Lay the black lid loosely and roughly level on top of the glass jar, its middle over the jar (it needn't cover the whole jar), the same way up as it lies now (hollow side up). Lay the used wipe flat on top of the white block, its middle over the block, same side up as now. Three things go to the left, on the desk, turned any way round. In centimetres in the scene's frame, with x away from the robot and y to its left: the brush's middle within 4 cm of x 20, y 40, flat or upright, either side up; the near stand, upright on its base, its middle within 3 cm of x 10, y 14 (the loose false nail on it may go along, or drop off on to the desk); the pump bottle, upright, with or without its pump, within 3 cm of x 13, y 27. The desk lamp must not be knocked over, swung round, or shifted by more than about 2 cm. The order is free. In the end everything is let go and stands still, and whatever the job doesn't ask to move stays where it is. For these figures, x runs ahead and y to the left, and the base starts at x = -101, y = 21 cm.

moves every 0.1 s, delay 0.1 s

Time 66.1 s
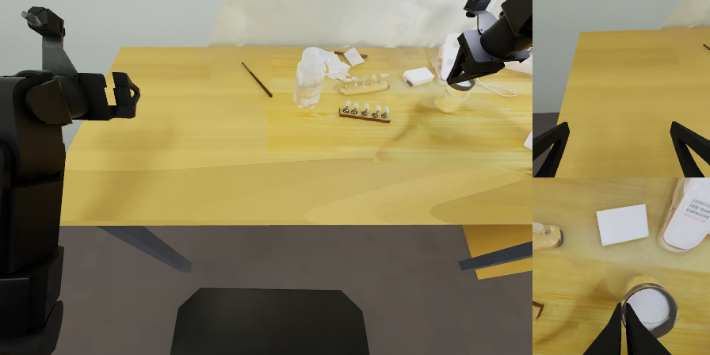C559 R597581358497596527599499514004e630525274 L428574338501557582600500499099e405593240

R504509498
R505509497
R507512496
R508514495
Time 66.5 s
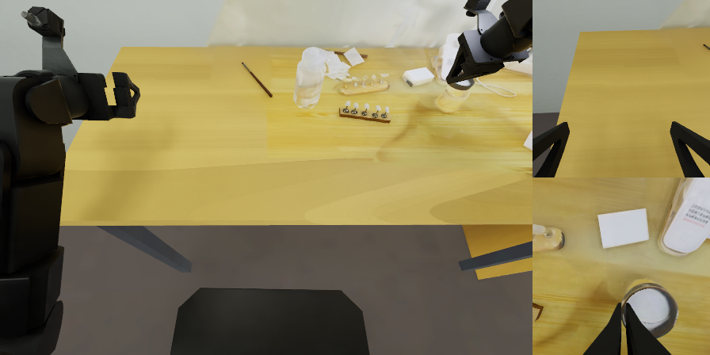C559 R597582359496596529599499516004e630525274 L428574338501557582600500499099e405593240

R507511496e501498499
R505508497e500497500
R506504498
R505501500
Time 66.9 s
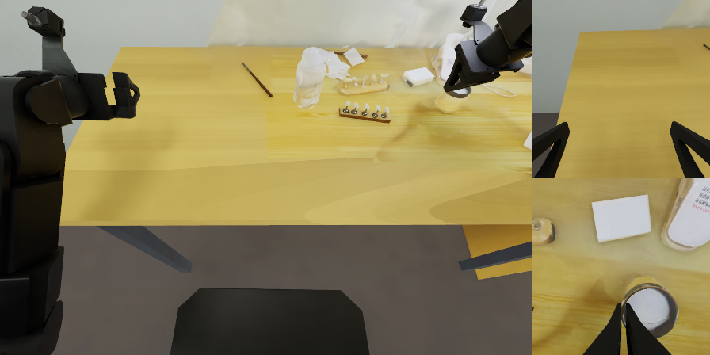C559 R597585357496596527599500515004e630525273 L428574338501557582600500499099e405593240

R504501499
R504501500
R504501499
R503501500
R502501499
